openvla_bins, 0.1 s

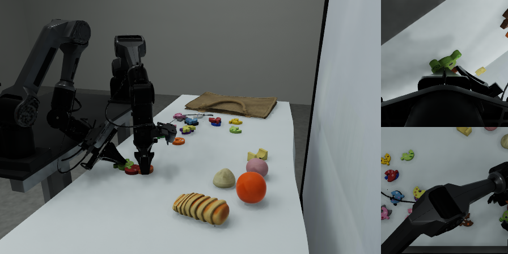R -208 103 993, 79 57 22, 42 -76 49, 0. L -134 113 980, 0 94 34, -14 -34 93, 61. Camera 459, 0 -94 -34

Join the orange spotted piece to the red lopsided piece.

128 128 128 128 128 128 0 128 128 128 128 128 128 190
